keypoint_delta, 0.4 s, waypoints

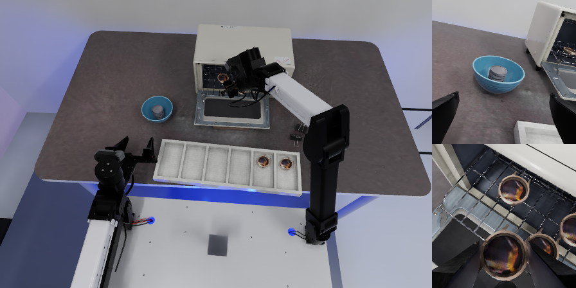R 77 721 649, -33 78 54, 85 0 52, 45. L -240 738 426, 20 17 96, 96 -21 -16, 88. Camera 857, 1 87 49, 100 -2 0

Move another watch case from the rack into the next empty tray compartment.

R504529373504507479472507479 L500500500
